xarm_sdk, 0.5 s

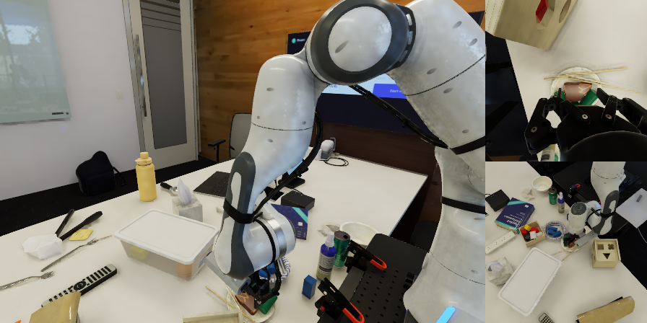R 409 140 42, 0 -2 -100, 99 -11 1, 86. Camera 92 549 642, 61 -72 -34, -76 -65 3
arm.set_servo_cartesian([408.8, 140.3, 42.2, 179.7, 1.1, 83.5])
arm.set_gripper_position(835)

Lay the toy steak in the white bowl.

arm.set_servo_cartesian([410.1, 144.8, 27.5, 180.2, -0.1, 82.6])
arm.set_gripper_position(832)
